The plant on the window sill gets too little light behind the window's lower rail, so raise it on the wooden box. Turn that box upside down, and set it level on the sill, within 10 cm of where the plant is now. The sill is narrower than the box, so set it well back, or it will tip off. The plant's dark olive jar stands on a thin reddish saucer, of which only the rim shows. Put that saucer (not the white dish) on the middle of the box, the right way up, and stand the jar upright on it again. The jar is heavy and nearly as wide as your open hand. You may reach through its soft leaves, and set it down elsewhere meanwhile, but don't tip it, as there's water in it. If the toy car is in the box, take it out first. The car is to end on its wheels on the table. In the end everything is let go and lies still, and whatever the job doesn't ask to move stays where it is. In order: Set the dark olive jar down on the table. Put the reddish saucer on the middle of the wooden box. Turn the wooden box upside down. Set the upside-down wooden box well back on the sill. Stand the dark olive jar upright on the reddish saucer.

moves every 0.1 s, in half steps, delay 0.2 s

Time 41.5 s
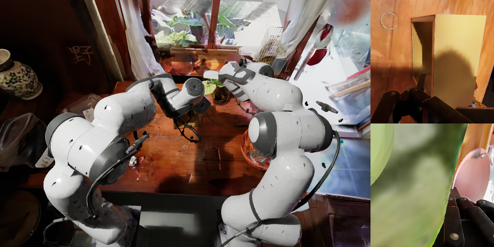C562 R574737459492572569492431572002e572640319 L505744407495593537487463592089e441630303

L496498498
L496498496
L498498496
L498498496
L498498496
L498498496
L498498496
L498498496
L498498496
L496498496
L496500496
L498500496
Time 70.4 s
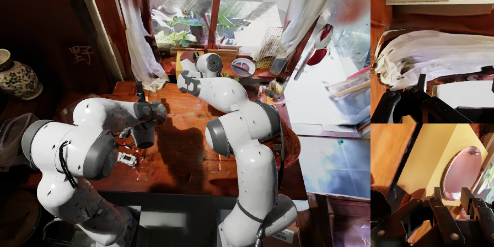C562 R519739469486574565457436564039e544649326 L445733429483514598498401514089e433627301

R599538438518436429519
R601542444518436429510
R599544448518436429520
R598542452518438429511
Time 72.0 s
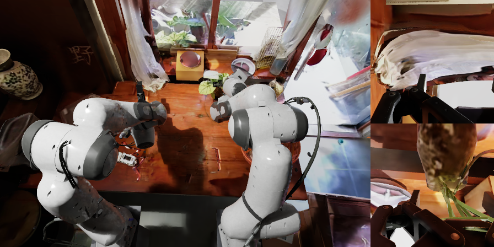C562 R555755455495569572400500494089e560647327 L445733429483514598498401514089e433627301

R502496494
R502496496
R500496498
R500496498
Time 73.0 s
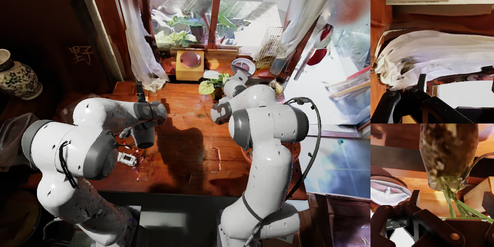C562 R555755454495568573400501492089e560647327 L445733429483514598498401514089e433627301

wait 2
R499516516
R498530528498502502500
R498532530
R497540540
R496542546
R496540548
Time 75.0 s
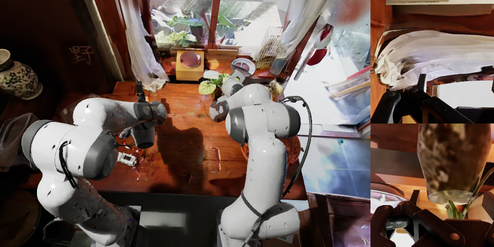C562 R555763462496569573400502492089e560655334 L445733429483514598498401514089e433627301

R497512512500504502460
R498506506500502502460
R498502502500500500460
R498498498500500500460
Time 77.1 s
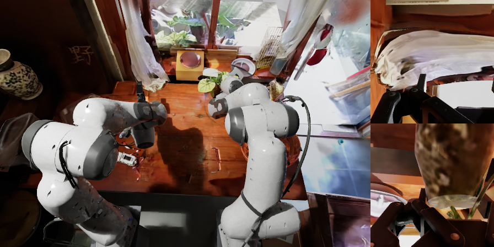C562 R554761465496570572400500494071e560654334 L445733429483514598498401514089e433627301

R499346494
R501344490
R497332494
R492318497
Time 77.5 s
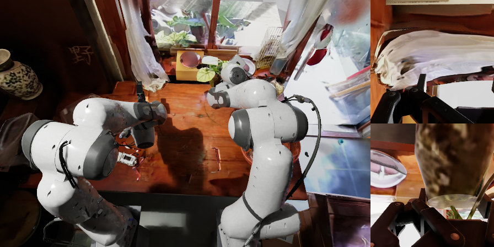C562 R551741467496569572400500495071e560646326 L445733429483514598498401514089e433627301

R496356500504496496490
R479368516504494496490
R463382533504490496490
R446404550504488496490
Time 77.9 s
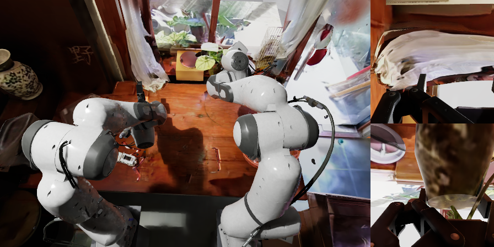C562 R549722466496570571400499495071e561639318 L445733429483514598498401514089e433627301

R437418563506486499490
R445436564506486497490
R442456571506486497490
R439470579508486497490
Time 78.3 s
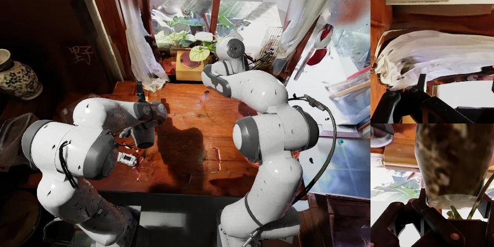C562 R540711470493571570400499491071e560638317 L445733429483514598498401514089e433627301

R443474580508486497490
R439474583508486497490
R435470585508484497490
R441466581508486497490
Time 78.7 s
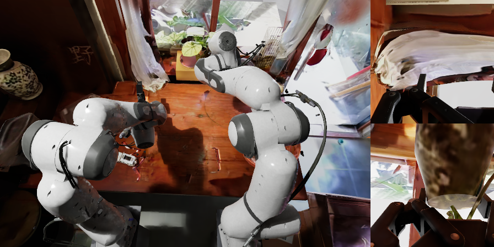C562 R530710477489571570401499486071e558643322 L445733429483514598498401514089e433627301

R441468583508486499490
R441472587508488499490
R447482588508490497490
R451488588510492497490
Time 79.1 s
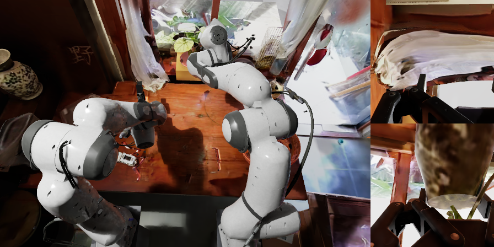C562 R519711484486571569402499481071e555650329 L445733429483514598498401514089e433627301

R470486572510494497490
R478488568510494497490
R487488563510496497490
R491484557510496495490
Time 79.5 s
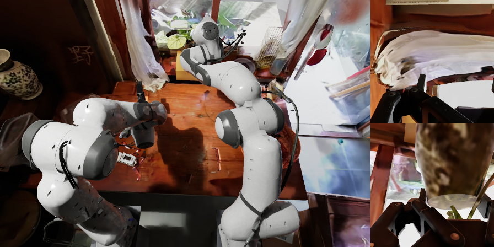C562 R510714492483571568402498479071e552659336 L445733429483514598498401514089e433627301

R494488550510496495490
R497490542510496495490
R501490536510496495490
R505484531510498495490
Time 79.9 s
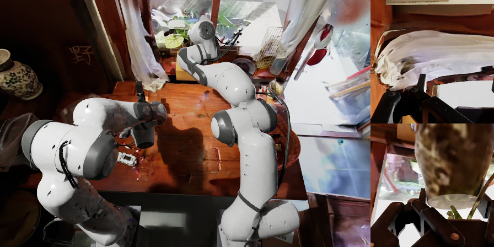C562 R507717496483571568402497478071e549666340 L445733429483514598498401514089e433627301

R508482529508498495490
R508480527508498495490
R508482527508498495490
R508484525510498495490
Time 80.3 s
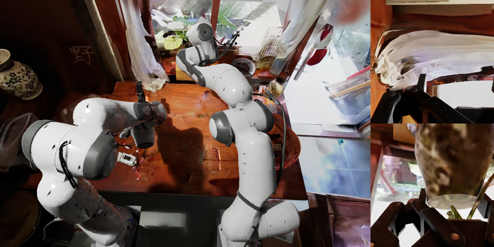C562 R506720498483571568402498478071e548670342 L445733429483514598498401514089e433627301

R510480523510498495490
R510476523510498495490
R510468521510498497490
R512466521510498497490
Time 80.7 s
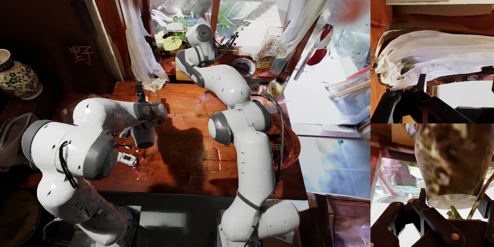C562 R506722499483571568402498478071e548672343 L445733429483514598498401514089e433627301

R512466521510498497490
R512466521510498497490
R511472517508498497490
R507482513506496497490
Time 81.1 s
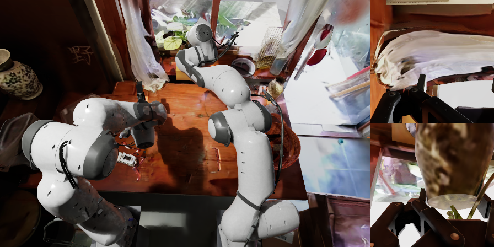C562 R506721499483571569402498478071e548673343 L445733429483514598498401514089e433627301

R503492508
R502500504
hold
hold
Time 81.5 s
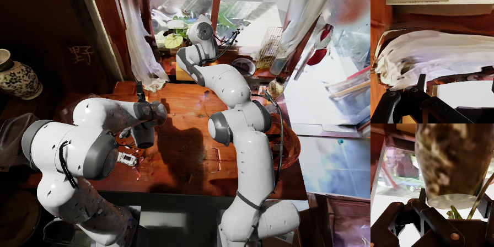C562 R507718501484569571403501477071e548673343 L445733429483514598498401514089e433627301

hold
R498496498
R498496498
hold
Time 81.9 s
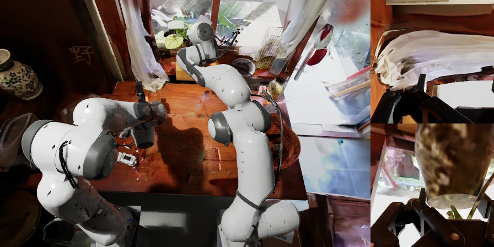C562 R507718502484569571403501477071e548674344 L445733429483514598498401514089e433627301

hold
hold
hold
R500508498
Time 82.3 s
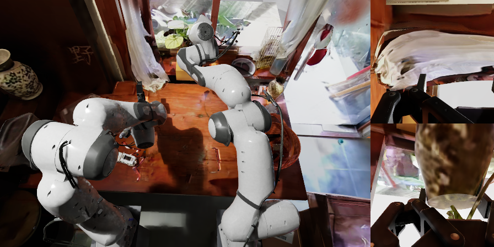C562 R507718502483568571403500477071e548674344 L445733429483514598498401514089e433627301

R500514496
R500520496
R500526496
R500524496
R500524496
R502524496
R502520496
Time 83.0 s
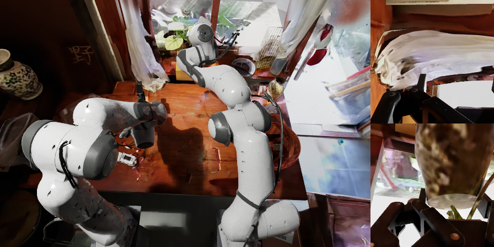C562 R507720502483569571403500476071e548674344 L445733429483514598498401514089e433627301

R502522496
R502524494
R502520494
R504516496
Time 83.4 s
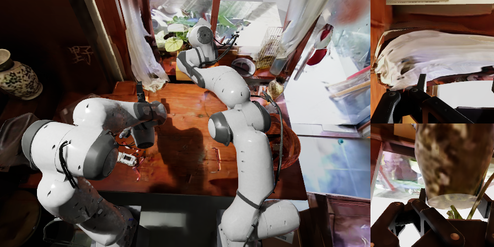C562 R507723501483568571403500476071e548675344 L445733429483514598498401514089e433627301

R504510496
R504508496500502500518
R504506496500502500518
R504508496500502500518
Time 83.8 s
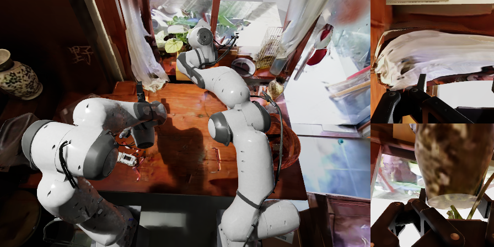C562 R507724501483568571403500476071e548675344 L445733429483514598498401514089e433627301

R507514493496502498513
R507522491494502498505
R505522490494502498500
R503520490494502500500
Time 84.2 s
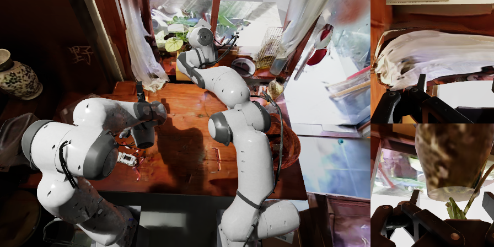C562 R507722502482567572403500476089e548675344 L445733429483514598498401514089e433627301

R501514492
R499506494
R498500496
R498498496
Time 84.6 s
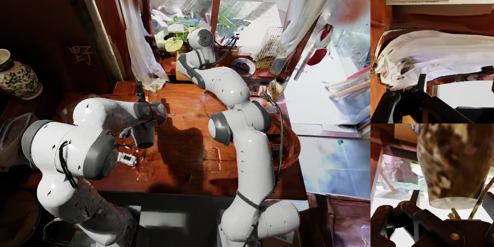C562 R507725501483568571403501476089e548675344 L445733429483514598498401514089e433627301

hold
hold
hold
hold
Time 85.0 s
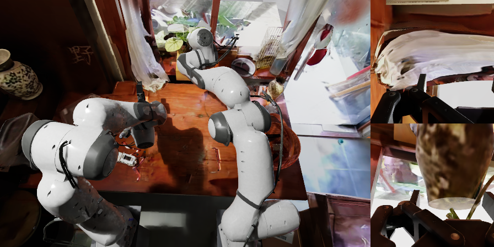C562 R507725501483568571403500477089e548675344 L445733429483514598498401514089e433627301

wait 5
R503480482
R509462463
R515442439
R523426420
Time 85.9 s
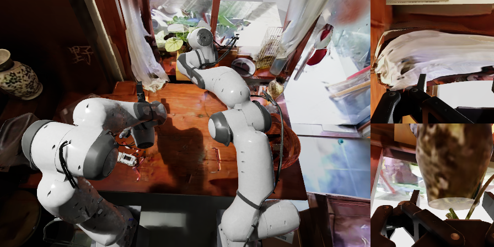C562 R507724500483569570403500477089e548672343 L445733429483514598498401514089e433627301

R543428389
R559436364
R578446338
R585450318
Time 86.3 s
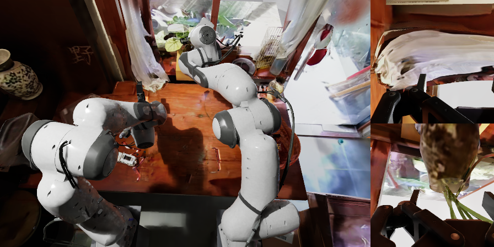C562 R510714491484569571403501477089e551658335 L445733429483514598498401514089e433627301

R579458316
R571466321
R552474356
R537476391504494496500
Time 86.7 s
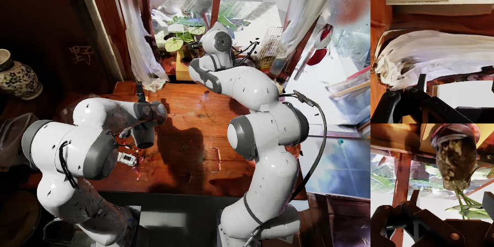C562 R523706471484569571402499479089e558639318 L445733429483514598498401514089e433627301

R519482435506496497500
R504486470506496499500
R497488494506496500500
R493488507508496501500
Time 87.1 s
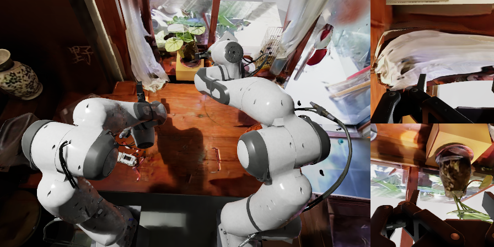C562 R529704454485571569402500479089e560630303 L445733429483514598498401514089e433627301

R495486514508494501500
R495484516508494501500
R495486516506496500500
R497490514
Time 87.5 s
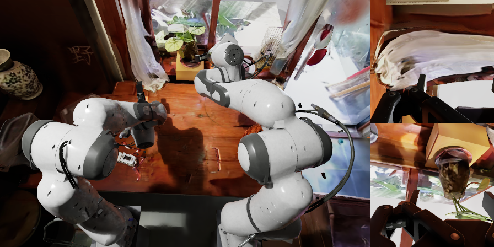C562 R529704453485570570402500478089e560629301 L445733429483514598498401514089e433627301

R495494512
R497496510
R497498510
R497500510
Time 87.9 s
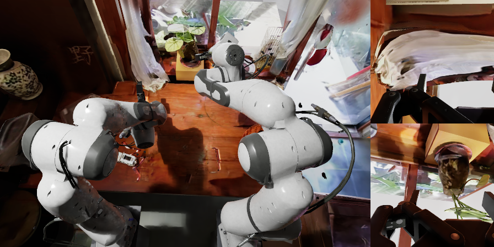C562 R529702453484569571403501477089e560629301 L445733429483514598498401514089e433627301

R499502508
R500504506
R500504504
hold
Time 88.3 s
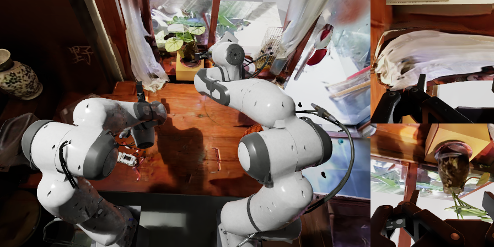C562 R529702454484568571403501477089e560630302 L445733429483514598498401514089e433627301

hold
hold
hold
hold
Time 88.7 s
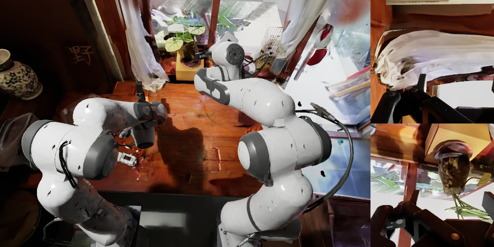C562 R529702455484568571403501477089e560630302 L445733429483514598498401514089e433627301

hold
hold
hold
hold
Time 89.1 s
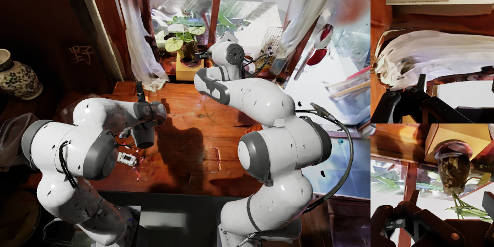C562 R529702455484568571403501477089e560630303 L445733429483514598498401514089e433627301

hold
hold
hold
hold
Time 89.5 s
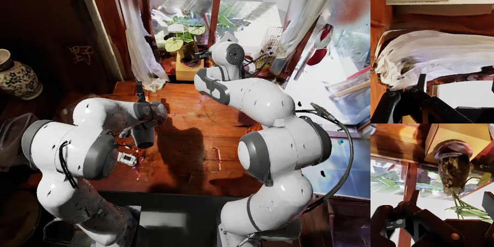C562 R529702455484568571403501477089e560630303 L445733429483514598498401514089e433627301

hold
hold
hold
hold
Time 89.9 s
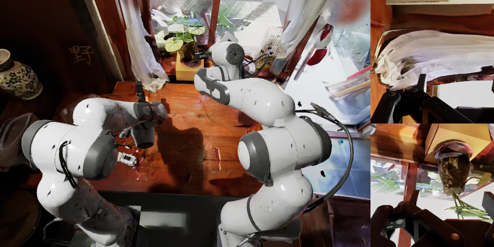C562 R529702455484568571403501477089e560630303 L445733429483514598498401514089e433627301

done
